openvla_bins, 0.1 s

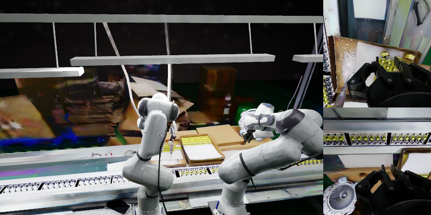R 630 249 1341, -7 77 63, -99 3 -14, 24. L -68 318 1534, 0 92 40, -27 -38 89, 50. Camera 1124, 0 -92 -40

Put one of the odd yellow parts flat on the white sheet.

128 128 128 128 128 128 70 128 128 128 128 128 128 145
